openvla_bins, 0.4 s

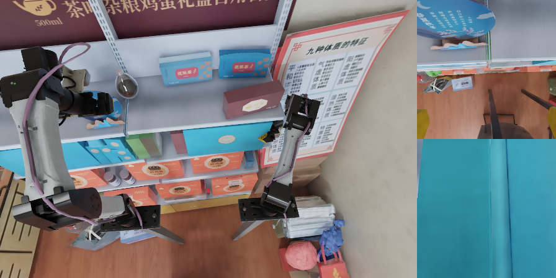R 252 -46 1108, -79 36 49, 8 86 -50, 93. L -353 -90 664, -1 3 100, 99 -11 2, 94. Camera 1093, -2 -47 -88

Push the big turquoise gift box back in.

129 129 128 128 129 127 255 128 128 128 128 128 128 255
